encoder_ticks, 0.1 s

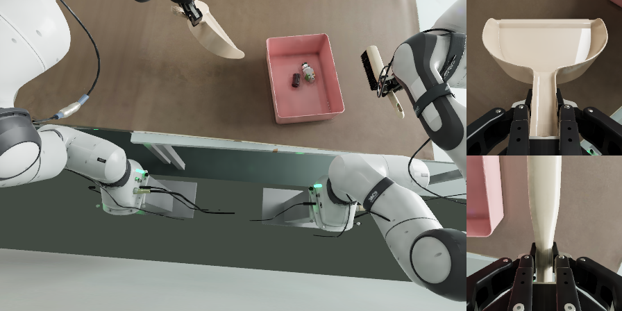R joints 0 -53 -12 -157 -12 104 -15, 275 -483 191, -1 -2 -100, 20 -98 2, 21. L joints -19 -22 -17 -124 -5 114 21, 417 139 281, 16 -8 -98, -77 -64 -8, 29. Camera -163 -24 926, 25 1 -97, 8 -100 1
2048,1440,1914,263,1916,3236,1881,21,1833,1795,1858,641,1989,3350,2285,29

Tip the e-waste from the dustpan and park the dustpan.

2078,1442,1952,262,1964,3238,1933,0,1852,1732,1892,553,1966,3406,2278,0
